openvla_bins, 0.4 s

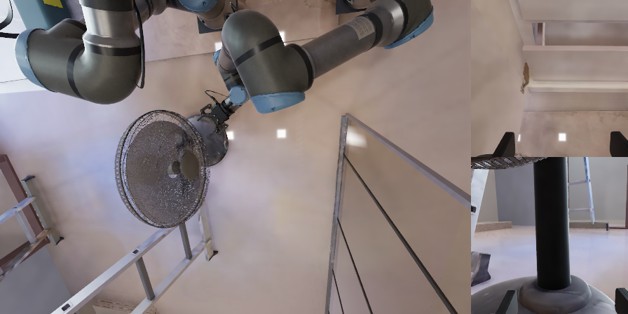R -157 -145 1077, -75 55 37, -63 -76 -16, 88. L -247 -753 307, 14 -76 64, 97 -2 -23, 87. Camera 1111, -20 37 -91

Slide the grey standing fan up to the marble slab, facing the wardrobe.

122 131 130 127 129 125 255 128 128 128 128 128 128 254
